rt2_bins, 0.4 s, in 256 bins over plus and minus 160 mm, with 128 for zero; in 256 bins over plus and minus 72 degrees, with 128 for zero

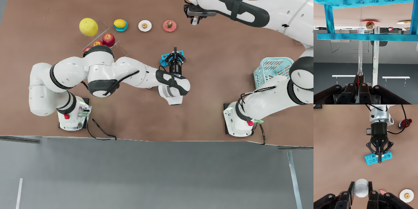R 373 -184 395, 0 1 -100, -2 100 1, 28. L 360 -110 148, 100 3 7, -3 100 -2, 4. Camera -280 -21 1177, 26 1 -96, 4 -100 0

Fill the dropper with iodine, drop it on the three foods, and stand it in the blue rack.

0 128 128 128 128 128 128 254 128 128 128 128 128 128 126
